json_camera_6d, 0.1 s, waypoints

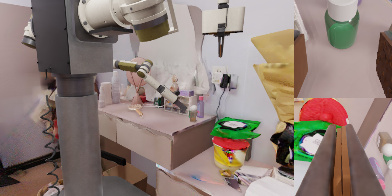R 298 -178 794, 5 96 27, -92 -6 40, 0. L 201 52 1098, 77 61 21, 13 18 -98, 41. Camera 322, 0 -98 -19
{"right": {"position": [0.298, -0.178, 0.794], "rotation": [-0.398, 0.265, -0.878, -0.916, -0.064, 0.395], "gripper": 0.000}, "left": {"position": [0.201, 0.052, 1.098], "rotation": [0.629, -0.775, -0.059, 0.130, 0.179, -0.975], "gripper": 0.041}}

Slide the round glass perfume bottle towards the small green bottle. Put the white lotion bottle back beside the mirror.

{"right": {"position": [0.298, -0.179, 0.793], "rotation": [-0.394, 0.266, -0.880, -0.918, -0.063, 0.392], "gripper": 0.000}, "left": {"position": [0.131, 0.000, 1.108], "rotation": [0.641, -0.728, 0.243, 0.463, 0.114, -0.879], "gripper": 0.039}}
